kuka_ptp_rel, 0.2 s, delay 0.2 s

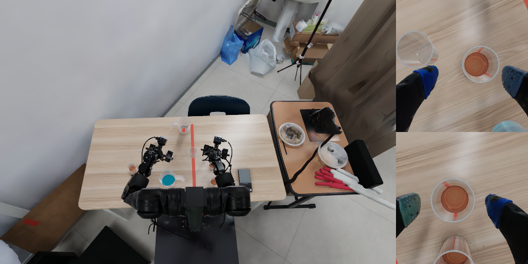R joints 21 3 -18 63 14 -29 -44, 388 -140 79, 56 -15 -82, -25 -97 1, 70. L joints -22 -33 31 73 -36 -9 44, 374 167 104, 53 -24 -81, -41 -91 0, 70. Camera -171 5 1276, 50 -3 -87, -3 -100 2

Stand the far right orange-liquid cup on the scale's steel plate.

R: PTP_REL {A1 0.52, A2 -0.49, A3 0.13, A4 -2.66, A5 0.68, A6 0.54, A7 2.33}
R: GRIP(70.4)
L: PTP_REL {A1 -0.02, A2 -0.06, A3 -0.02, A4 0.02, A5 -0.04, A6 -0.03, A7 0.00}
L: GRIP(69.9)
